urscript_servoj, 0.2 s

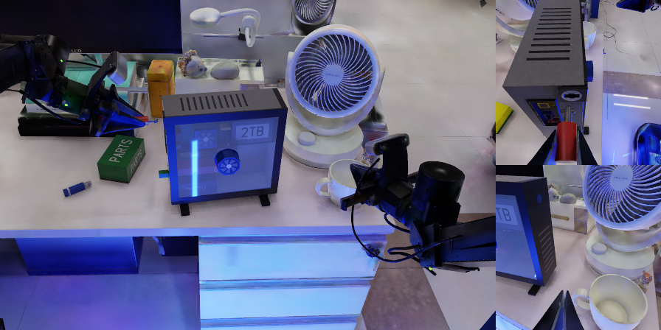R joints 0 85 33 42 -30 -5, 406 -207 176, 83 52 -18, 53 -85 1, 0. L joints 5 109 96 -56 59 67, 424 195 226, 25 -85 -46, -96 -29 1, 15. Camera -246 -40 699, 77 4 -64, 9 -99 5
servoj([0.0087, 1.4828, 0.5786, 0.7347, -0.5277, -0.0896]) # right
rq_move(255) # right
servoj([0.0885, 1.8946, 1.6802, -0.9820, 1.0340, 1.1673]) # left
rq_move(210) # left

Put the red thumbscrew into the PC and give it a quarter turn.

servoj([0.0824, 1.8942, 1.6779, -0.9739, 1.0347, 1.1630]) # left
rq_move(255) # left
